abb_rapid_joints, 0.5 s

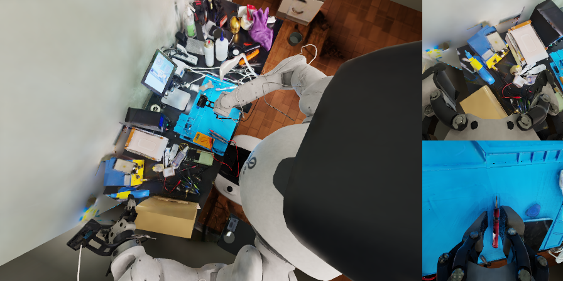R joints -61 -42 34 -109 -58 51 81, 333 -256 17, 21 -20 -96, 3 -98 21, 17. L joints 81 -50 -111 -125 35 -4 -75, 458 345 351, 78 -22 -58, -28 -96 -1, 120. Camera 236 33 895, 5 -10 -99, -90 -44 0
T_ROB_R: MoveAbsJ [-60.6,-42.1,34.2,-109.0,-57.7,50.7,81.5], vmax, fine, tool0;
T_ROB_R: g_MoveTo 16.7;
T_ROB_L: MoveAbsJ [80.8,-50.0,-110.7,-124.8,35.0,-4.3,-74.7], vmax, fine, tool0;
T_ROB_L: g_MoveTo 120.2;

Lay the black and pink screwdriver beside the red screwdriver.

T_ROB_R: MoveAbsJ [-64.7,-34.6,37.8,-119.0,-54.4,52.6,78.6], vmax, fine, tool0;
T_ROB_R: g_MoveTo 17.2;
